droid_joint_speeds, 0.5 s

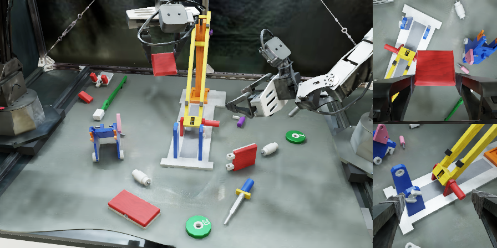R joints 35 -12 54 -89 56 125, -27 -113 177, 44 81 -39, 88 -48 1, 66. L joints -2 12 -17 1 97 62, -1 63 255, -1 4 -100, -42 91 4, 51. Camera -745 -87 587, 82 11 -56, 13 -99 0

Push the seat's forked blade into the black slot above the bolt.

[0.00, 0.00, 0.00, 0.00, 0.00, 0.00, 0.00, 0.07, 0.36, 0.23, 0.03, -0.63, 0.72, 0.84]
